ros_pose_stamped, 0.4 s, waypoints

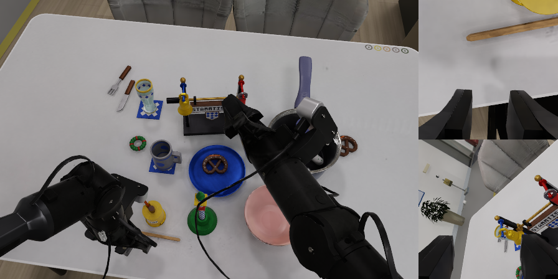R 396 -49 293, 84 49 -24, 7 -54 -84, 50. L 215 161 62, -16 6 -99, -27 -96 -1, 26. Camera 116 -37 698, 49 7 -87, 14 -99 0
right_pose: {position: {x: 0.3961, y: -0.0487, z: 0.2929}, orientation: {x: -0.762, y: 0.201, z: -0.436, w: 0.434}}
right_gripper: {position: 0.0505}
left_pose: {position: {x: 0.2146, y: 0.1608, z: 0.0621}, orientation: {x: -0.987, y: 0.136, z: 0.082, w: 0.017}}
left_gripper: {position: 0.0256}

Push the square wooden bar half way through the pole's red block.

right_gripper: {position: 0.0503}
left_pose: {position: {x: 0.2135, y: 0.1617, z: 0.0550}, orientation: {x: -0.991, y: -0.031, z: 0.124, w: -0.033}}
left_gripper: {position: 0.0259}
